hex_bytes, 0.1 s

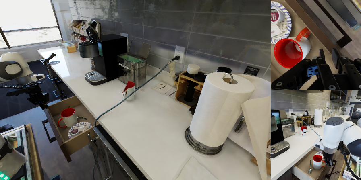R -578 547 637, 25 96 -15, -97 25 3, 21. Camera 749, 0 55 84, 100 0 0

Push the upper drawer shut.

8548137FF8037F68E9CD3
